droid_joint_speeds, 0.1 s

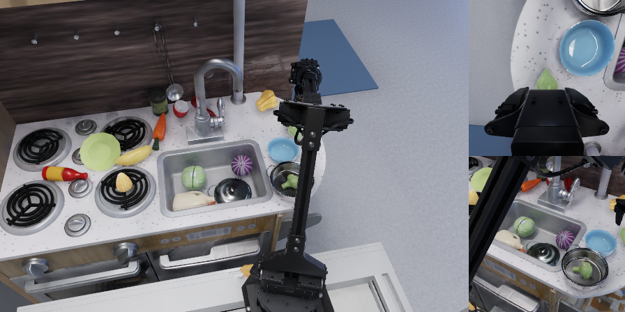R joints -20 39 -18 1 67 154, 415 -144 60, 2 -1 -100, -11 99 -1, 48. Camera -181 122 711, 61 -11 -79, -18 -98 0

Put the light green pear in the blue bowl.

[0.00, 0.19, 0.01, 0.00, -0.18, 0.00, 0.03]
